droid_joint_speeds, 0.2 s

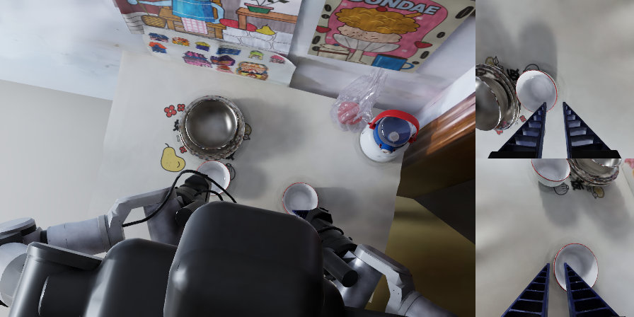R joints -7 -55 63 -109 -2 24 -91, 206 -120 66, 36 52 -78, 93 -24 28, 22. L joints -9 36 -58 -115 5 67 114, 213 86 72, 28 -22 -94, -96 0 -28, 26. Camera 99 -12 1435, 16 3 -99, 19 -98 0

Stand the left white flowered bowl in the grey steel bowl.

[0.00, 0.00, 0.00, 0.00, 0.00, 0.00, 0.00, 0.78, 0.00, -0.05, -0.02, 0.08, -0.03, -0.03, 0.00, 0.75]
